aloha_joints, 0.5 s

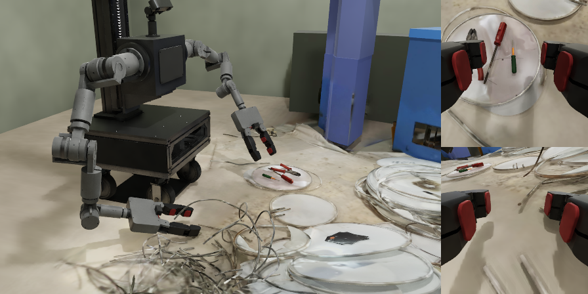R joints 103 -52 -34 42 -104 -79 6, 297 -266 41, 71 62 -32, 60 -78 -18, 106. L joints -93 -19 162 -123 22 36 -76, 467 360 146, 55 -28 -79, -49 -87 -3, 106. Camera 941 -1677 952, -32 88 -34, 94 34 0
[-1.625, -0.334, 2.834, -2.154, 0.384, 0.624, -1.329, 1.00, 1.792, -0.904, -0.589, 0.728, -1.816, -1.381, 0.099, 1.00]

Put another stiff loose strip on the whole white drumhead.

[-1.653, -0.342, 2.885, -2.156, 0.431, 0.646, -1.368, 1.00, 1.792, -0.912, -0.622, 0.752, -1.824, -1.375, 0.095, 1.00]
